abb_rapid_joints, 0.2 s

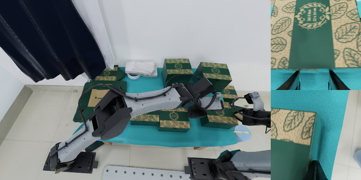R joints -51 87 47 -47 -34 -55, 225 -437 57, 45 33 -83, 16 -94 -29, 0. L joints -65 144 124 -31 13 23, 232 -281 70, 6 -65 -75, -100 2 -9, 35. Camera -22 6 623, 55 5 -83, 5 -100 -3
T_ROB_R: MoveAbsJ [-50.5,87.5,46.7,-47.1,-34.1,-55.5], vmax, fine, tool0;
T_ROB_R: g_MoveTo 0.0;
T_ROB_L: MoveAbsJ [-64.9,143.5,124.0,-31.3,13.0,23.3], vmax, fine, tool0;
T_ROB_L: g_MoveTo 34.8;

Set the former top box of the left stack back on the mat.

T_ROB_R: MoveAbsJ [-50.5,87.5,46.7,-47.1,-34.1,-55.6], vmax, fine, tool0;
T_ROB_L: MoveAbsJ [-65.0,143.5,123.2,-30.6,12.8,23.1], vmax, fine, tool0;
T_ROB_L: g_MoveTo 35.6;
